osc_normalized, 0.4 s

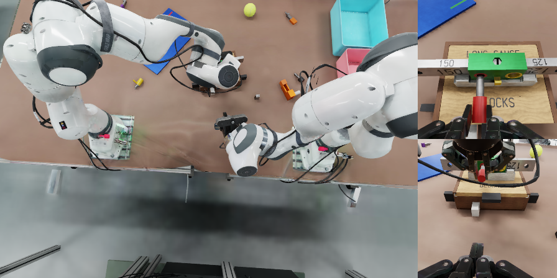R 74 -53 118, 77 20 -61, 25 -97 0, 1. L 268 0 121, 50 12 -86, 23 -97 0, 19. Camera -246 9 1035, 22 1 -98, 6 -100 0

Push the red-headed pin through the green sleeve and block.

[0.000, 0.000, 0.000, 0.000, 0.000, 0.000, 1.00, 0.037, 0.007, 0.005, 0.000, 0.000, 0.000, 0.99]
